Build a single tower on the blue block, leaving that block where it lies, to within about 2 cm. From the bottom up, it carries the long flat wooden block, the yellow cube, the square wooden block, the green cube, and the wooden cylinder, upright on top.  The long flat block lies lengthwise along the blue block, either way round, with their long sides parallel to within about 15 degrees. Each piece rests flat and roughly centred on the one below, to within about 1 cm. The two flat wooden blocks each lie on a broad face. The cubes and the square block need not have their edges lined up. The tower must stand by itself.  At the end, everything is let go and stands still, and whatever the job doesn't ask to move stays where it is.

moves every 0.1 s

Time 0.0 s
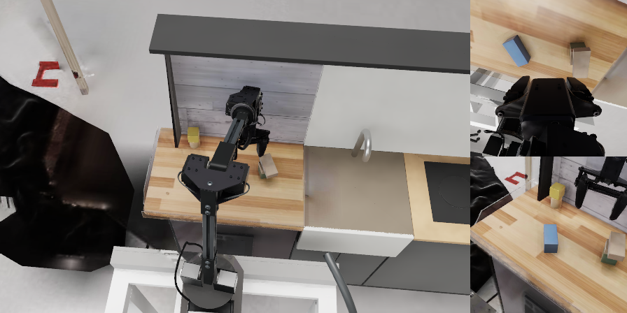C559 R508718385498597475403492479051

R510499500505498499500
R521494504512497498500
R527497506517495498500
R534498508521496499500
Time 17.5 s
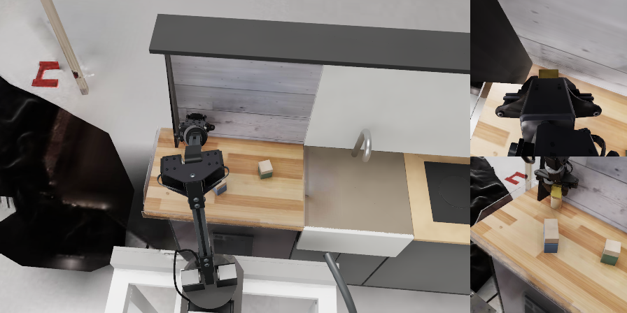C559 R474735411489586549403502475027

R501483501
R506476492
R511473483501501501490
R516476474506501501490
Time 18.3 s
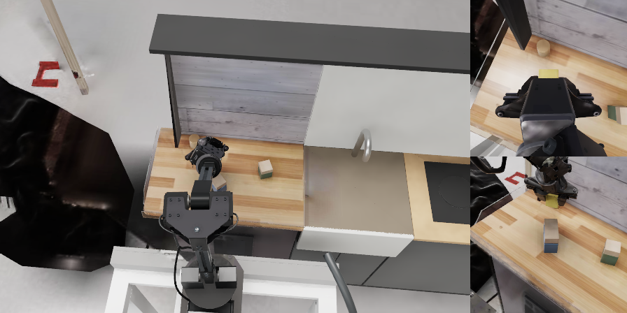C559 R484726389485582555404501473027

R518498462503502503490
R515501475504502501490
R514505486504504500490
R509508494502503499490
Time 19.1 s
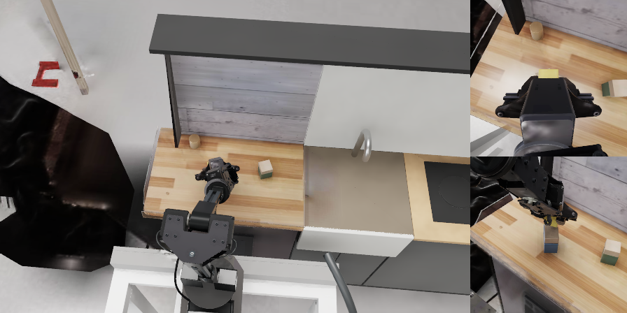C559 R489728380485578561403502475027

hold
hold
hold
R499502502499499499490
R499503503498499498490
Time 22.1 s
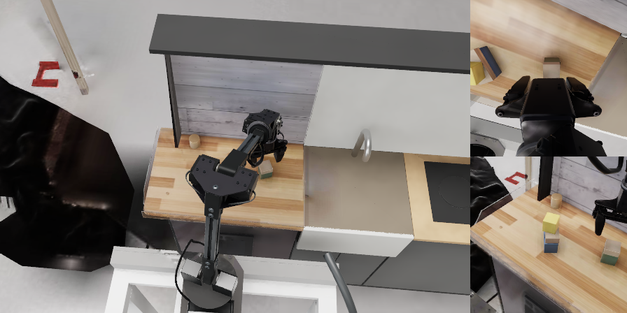C559 R519729387501600500404501472050

R503524500
R498513499499500501500
R496502501500499501500
R497500501
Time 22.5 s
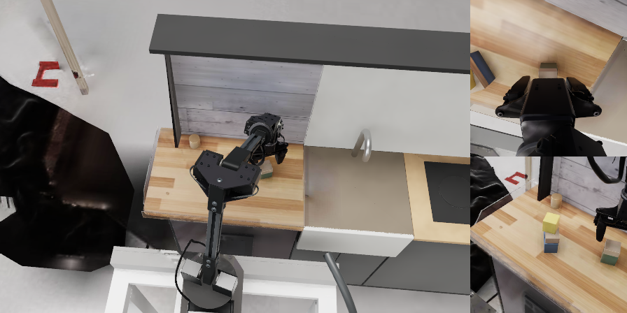C559 R520733388501600501404501472050

R498499501
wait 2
R499504501
R500508502
R500512501
R499514499
R499511499
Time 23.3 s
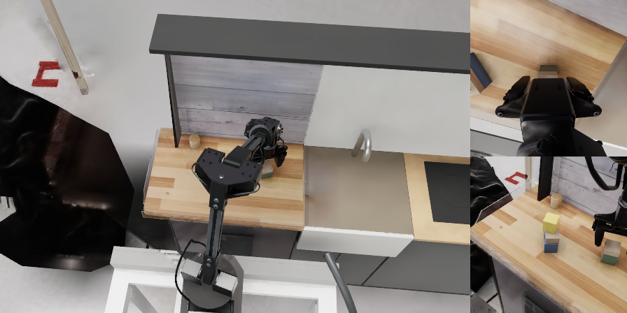C559 R520736388501600501404501472050

R499507500
R499503500501499500468
R499500500500499500468
R500499501500500500482
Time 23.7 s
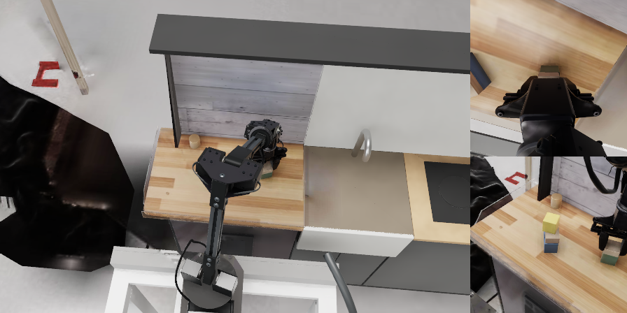C559 R520738388501600500404501472028

R500500501500500501491
R500500501500499501491
R499500500500499500491
R499492500
R499483500
R490471498
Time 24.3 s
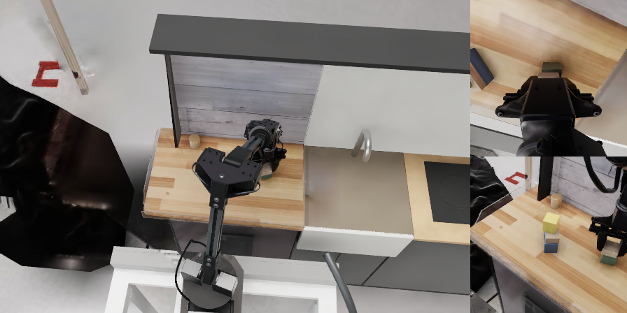C559 R519736386499600496404498472028

R481461498
R469461495501500500490
R459466492
R454479494503497500490
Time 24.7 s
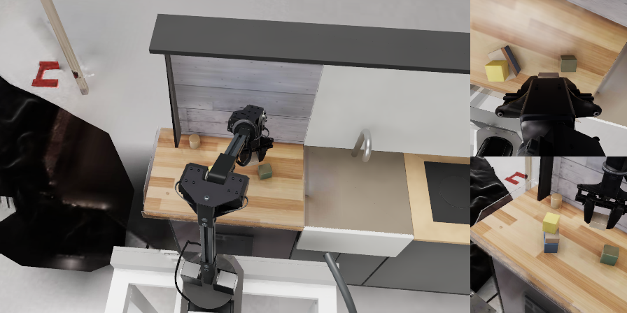C559 R508722384501600498403500474028

R452490495504497500490
R455497494502498500490
R458498494503497500490
R469504496502497500490
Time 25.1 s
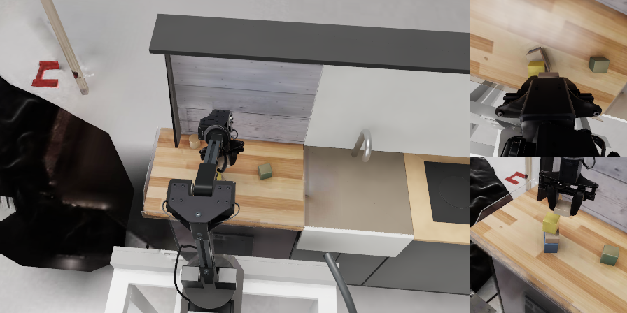C559 R492721381501600499404501473028

R479508498
R490509499
R496509500
R500504501
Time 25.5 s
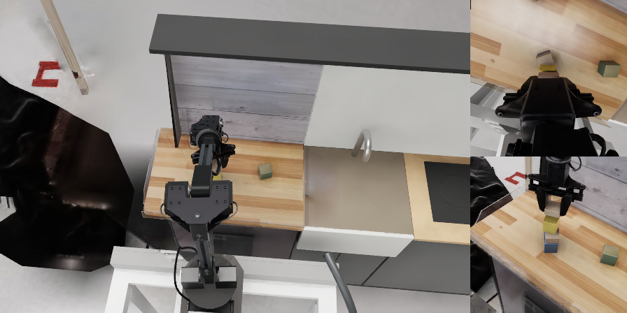C559 R489724381501600501404501472028

R502500500500500501490
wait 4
R500502501
R500505502
R498509501
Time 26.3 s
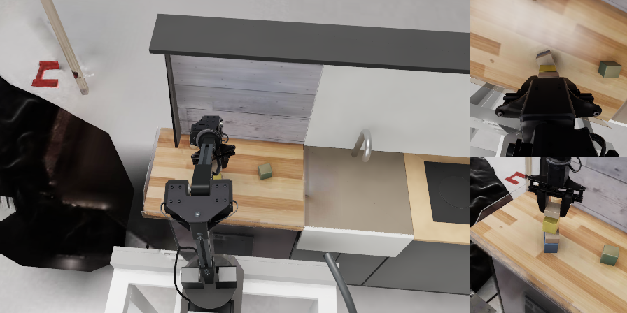C559 R489725381501600501404501472028

R495510500
R496508499
R498504500
R501502500500501500524
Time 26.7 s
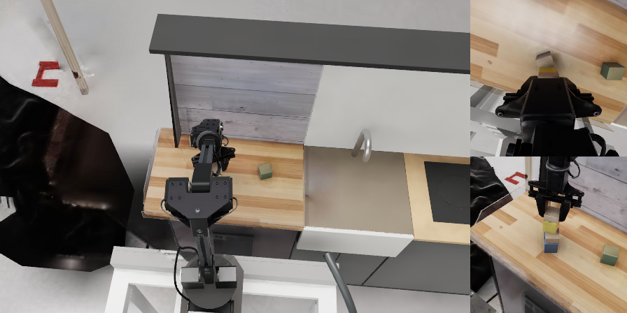C559 R489727381501600501404501472032

R502500500500501500524
R502500500500500500515
hold
hold
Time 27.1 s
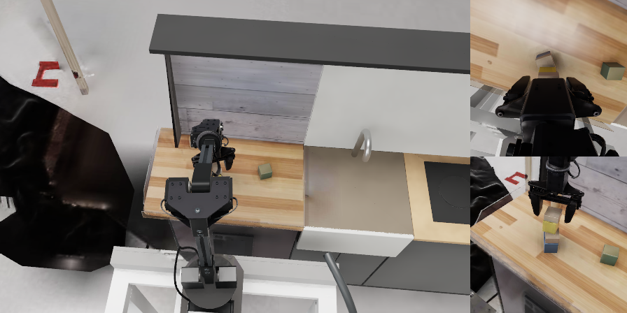C559 R489727381501600501404501472050

hold
R500492500
R500483500
R504475500
R509470501
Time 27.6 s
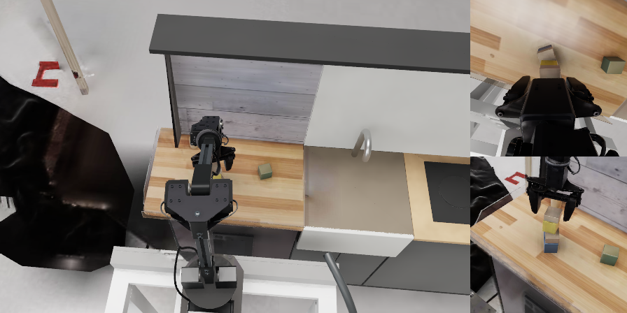C559 R489723379501600496404500471050

R522476505501501500500
R535486507
R546498511502504500500
R552504515504505500500
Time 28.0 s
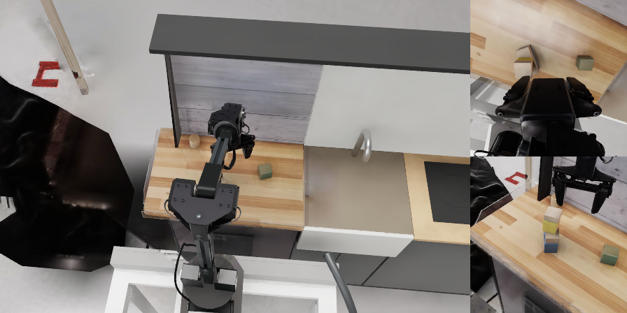C559 R502717383501600500404501471050

R552518513501505501500
R549528510500505501500
R535537503499504500500
R522540500499503500500
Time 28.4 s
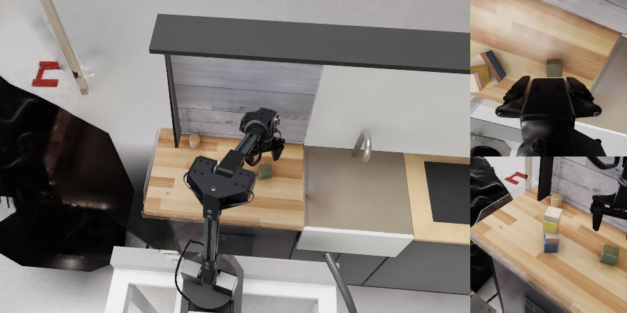C559 R518728388501600502403501476050

R510533499
R504526499
R500513499
R498503499498499500500
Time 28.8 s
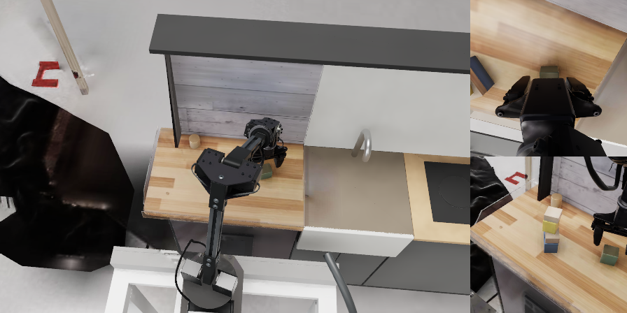C559 R520736388501600501403501476050

hold
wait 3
R500504501
R499508502501499500500
R501511500501500500500
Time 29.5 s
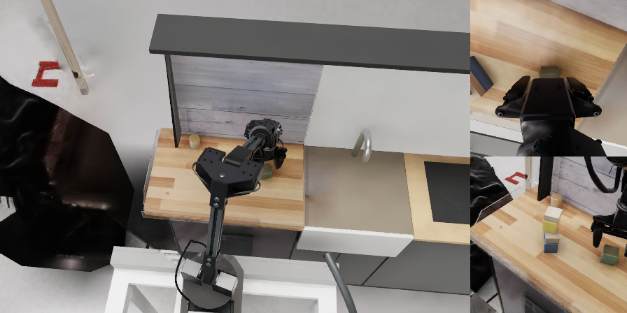C559 R520738388500600501403501476050

R505513499501502499500
R504515498
R502514499
R502509499
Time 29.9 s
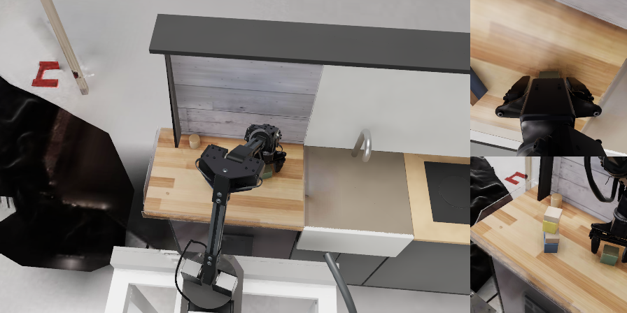C559 R520743388500600501403501476050

R501505500
R499502501500500500468
R498500502500499500468
R499499502501499500481
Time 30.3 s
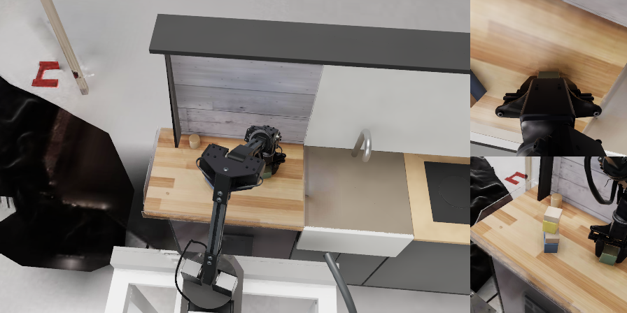C559 R520744388500600500403500476029

R500499501501499500489
R500500500500500500489
R500500501500500499489
hold
R500490501
R500481501500499500490
R491466500
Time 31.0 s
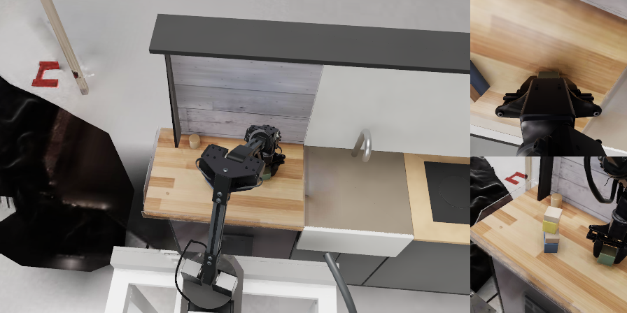C559 R519741386499600496403498476029

R482454499
R471448496
R461448492501498498490
R456456491
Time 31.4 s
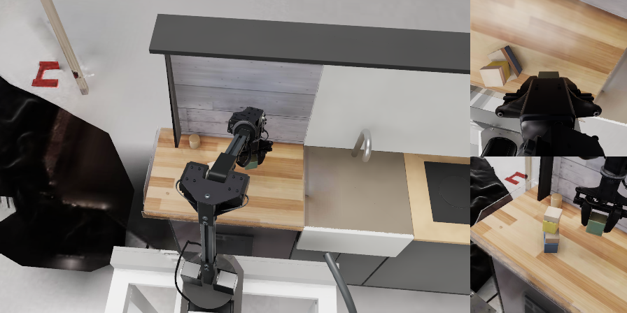C559 R508722384500600496403499478029

R454463492502498498490
R457480494504498499490
R461492498505497499490
R472503498503498499490
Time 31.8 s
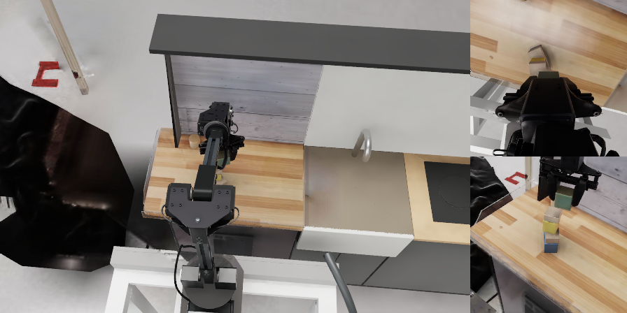C559 R492716381501600498403501477029

R481509499502498499490
R491510499
R497509500
R501504500
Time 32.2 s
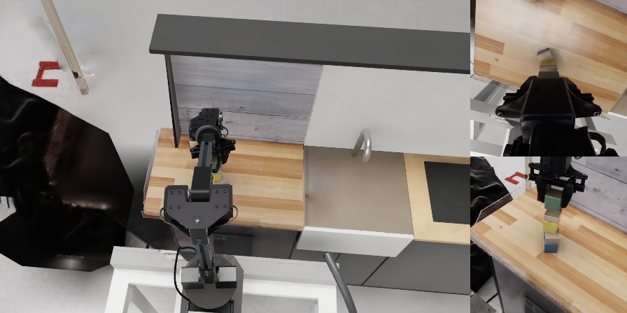C559 R489719381501600500403501476030

R502499500501501501490
R502498501
R502498501
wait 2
R500503502
R500506503
R500508502
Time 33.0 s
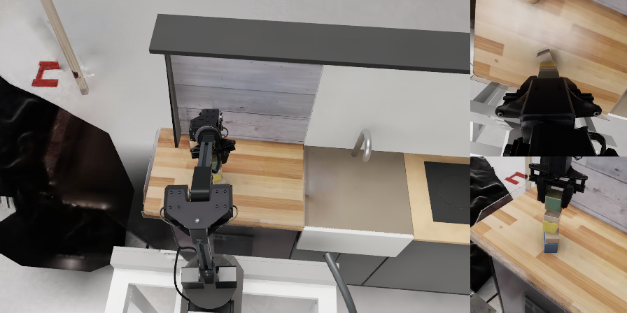C559 R489720381501600501403501476030

R500509500501501500490
R500507500
R500504501
R500501501500500500522
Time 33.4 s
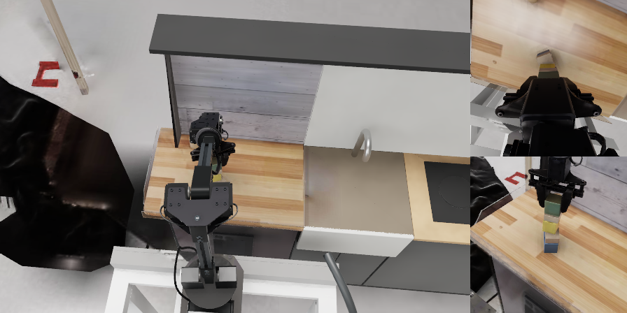C559 R489722381501600501403501476033

R500499500500499500522
R500500500500500500514
hold
hold
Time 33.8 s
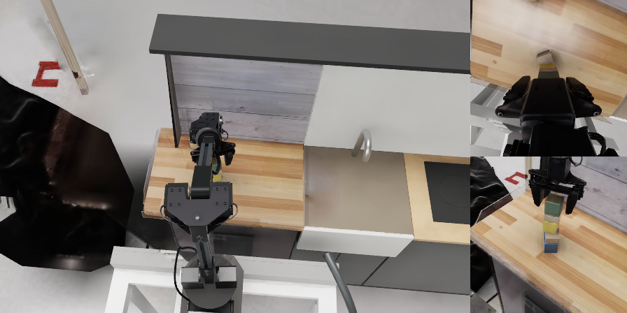C559 R489722381501600501403501476049

hold
R500491501
R500482501500499499500
R496475502501497500500
R492470506503496502500
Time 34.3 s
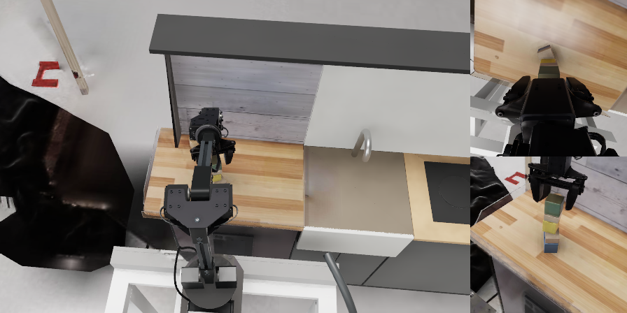C559 R489717380501600498403501475049

R487477521510495503489
R483488535516494504489
R478504543519492505494
R476515546519491506500
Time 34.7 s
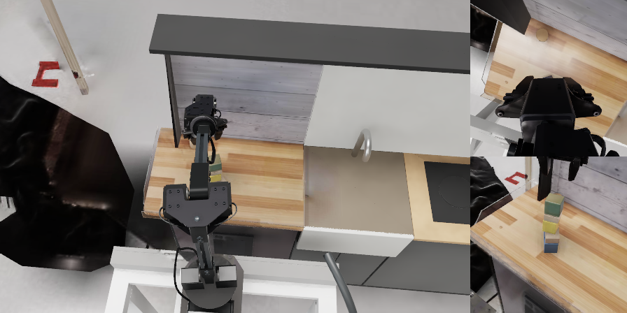C559 R482713395494597522405501468040

R477530540515492506500
R479539535512493505500
R485543523508495503500
R490545514505497502500
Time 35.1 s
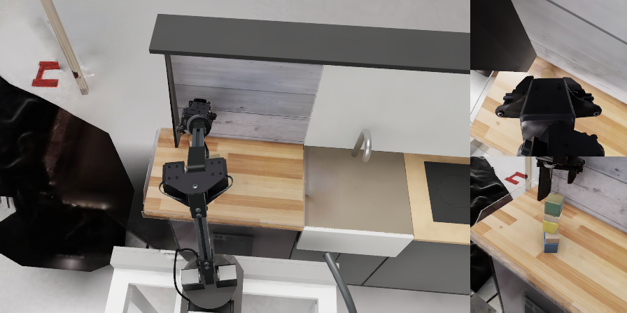C559 R475726409485590540408502460040

R495536507
R499530500
R502515499499500500500
R504504499498501500500
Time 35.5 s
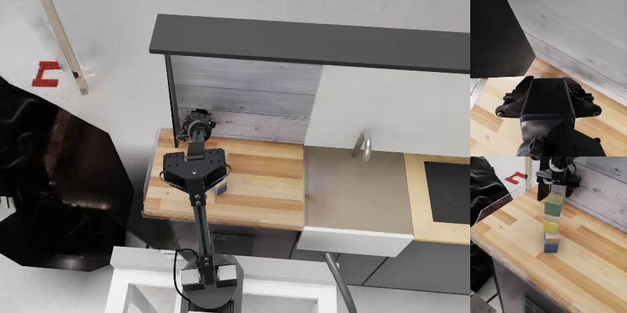C559 R475735410484590540409501459040

R503500501
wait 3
R497503501501499500500
R494505502
R495510502
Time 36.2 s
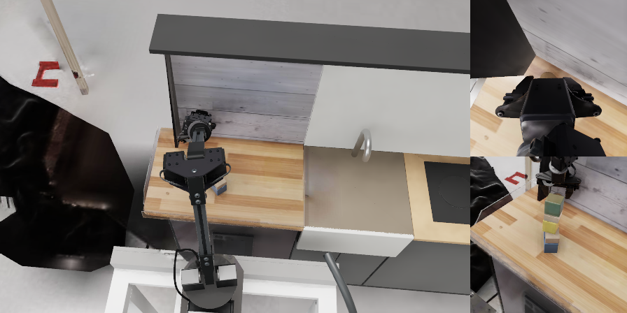C559 R475736410484591539409501459040

R497514503
R497514502
R497513502
R498508502
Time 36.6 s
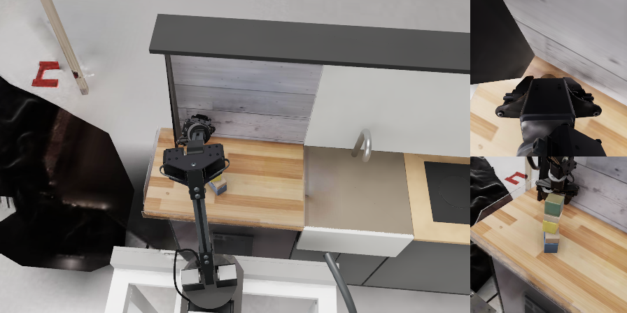C559 R474742411484591539409501459040

R498505502
R501502501501500500477
R504499501500501500477
R503499501500501500488
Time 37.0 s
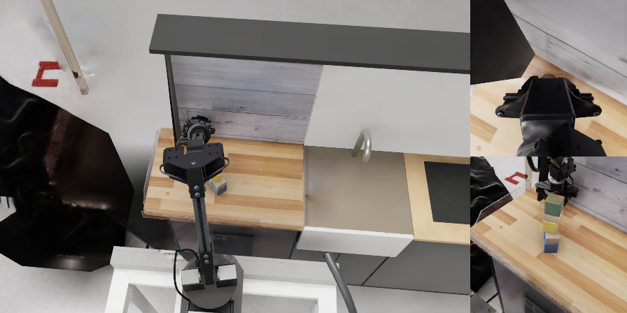C559 R474743411483591539409501459027

R502499500501500500490
R501499500501500500490
R500499501500500500490
R499498502
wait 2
R500491499
R500483499499500500490
R506468490
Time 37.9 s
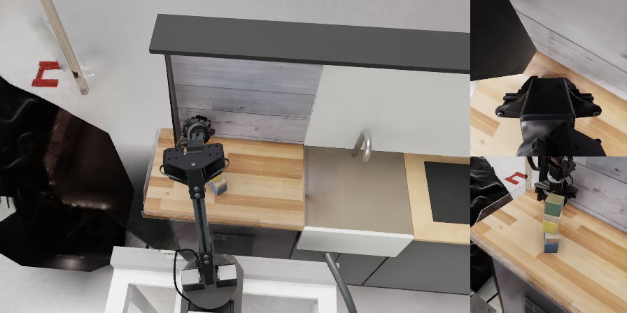C559 R474741409483592535409499458027

R513455484500502499490
R517442475502501499490
R521439466502499499490
R523442461503500499490
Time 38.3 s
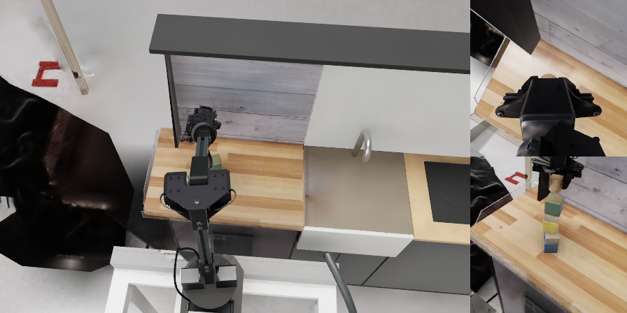C559 R479720398484593534409499459027

R524447459504501500490
R521464462504501501490
R518477467504502501490
R513493478503502501490
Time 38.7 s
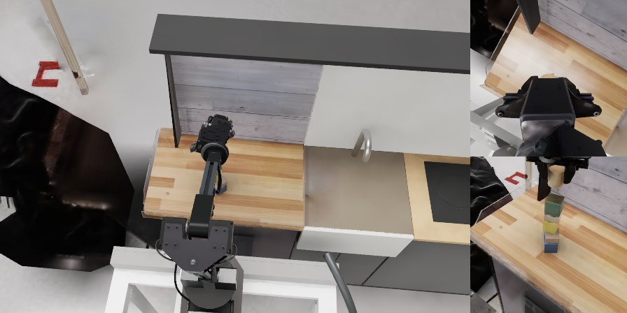C559 R487708384483592536409500458027

R510502489505502500490
R506508495503501500490
R503508499
R499504500500500500490
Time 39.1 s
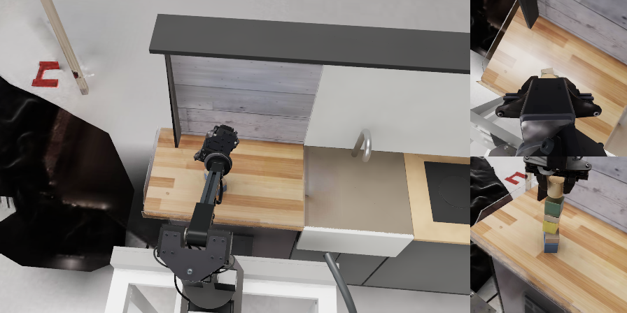C559 R489711381483591538409500459027

R498500500
R498498500
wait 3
R501502501
R502506502501500500490
R499507502
R495508500501498500490
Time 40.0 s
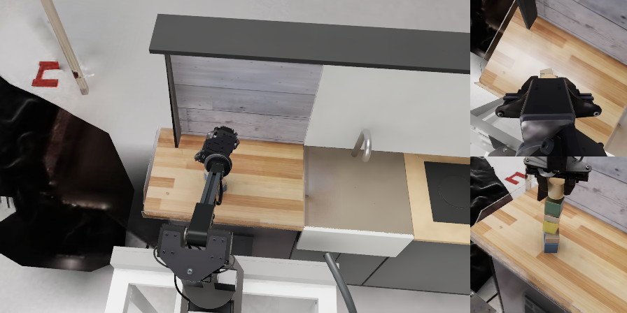C559 R489712381484590540408501460027

R495507500
R498504500
R501501501500500500525
R502500500500501500525
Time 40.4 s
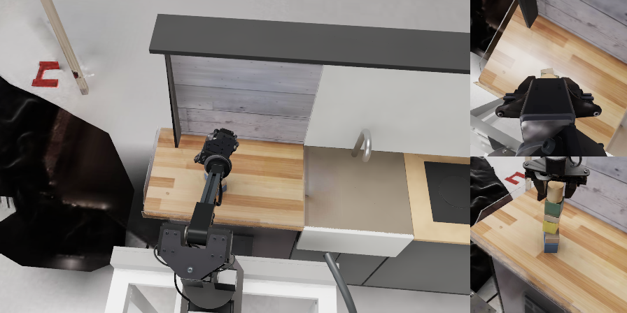C559 R489713381484590540409501459042

R502501500500501500516
hold
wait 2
R501496499
R500491499499500499500
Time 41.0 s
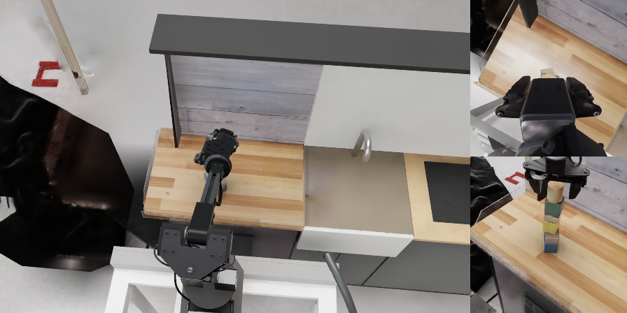C559 R489713381484591539409501459050

R500483499
R500479499
R503477495
R504478490501501500500
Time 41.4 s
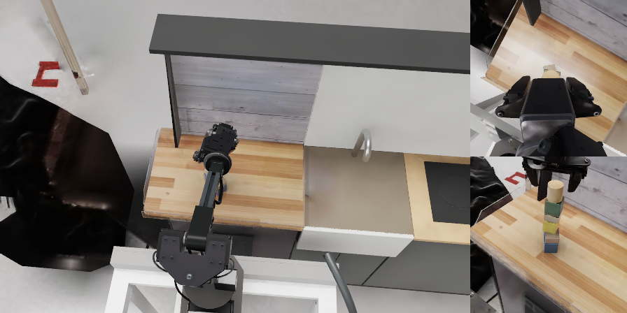C559 R488708380483592535409499459050

R502485482
R501491476500501500500
R500494475500500499500
R501498477500499498500
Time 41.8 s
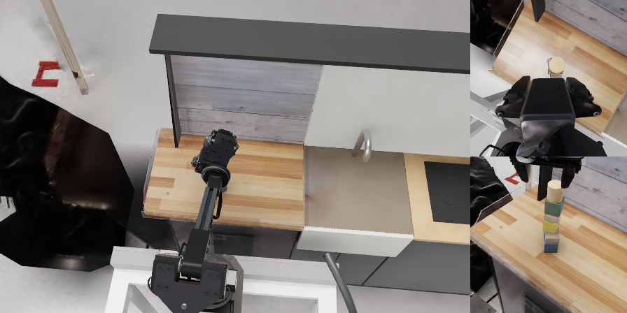C559 R488703372483591537409500459050

R499497488501499499500
R498496498502500501500
R498498501
hold
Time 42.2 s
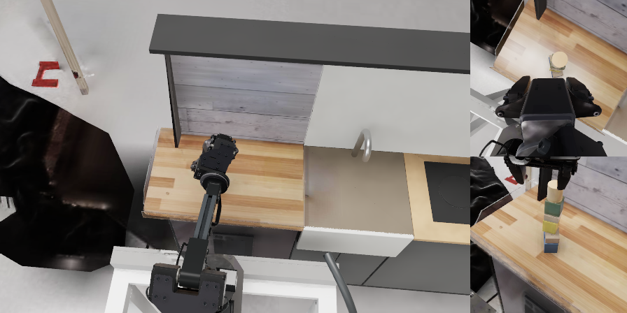C559 R488703370483591538409501458050

hold
hold
hold
hold
